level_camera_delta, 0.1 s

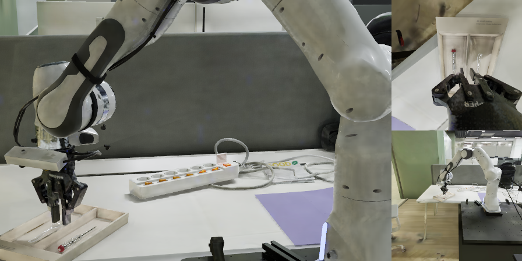R -301 529 1291, 0 100 0, -90 0 43, 26. Camera 582, 0 25 97, 100 0 0

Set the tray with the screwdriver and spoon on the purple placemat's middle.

R496527502500500500499
